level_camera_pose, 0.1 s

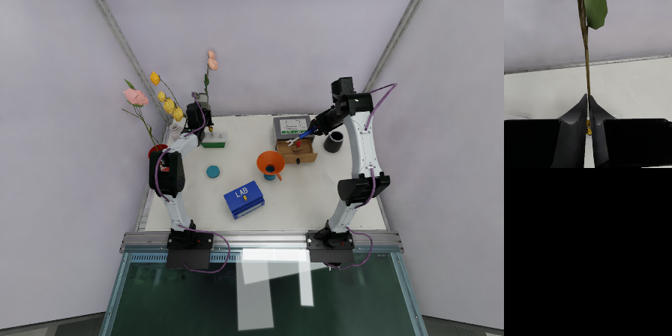R 222 651 544, -16 89 43, -47 -46 76, 16. L -246 768 755, 8 29 95, 100 1 -9, 4. Camera 962, -3 87 50, 100 3 0
R555663386484589543453454576016 L438692439508529595600501491004

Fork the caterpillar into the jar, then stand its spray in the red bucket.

R557664382486591539452459578000 L438685440510526596599500490000
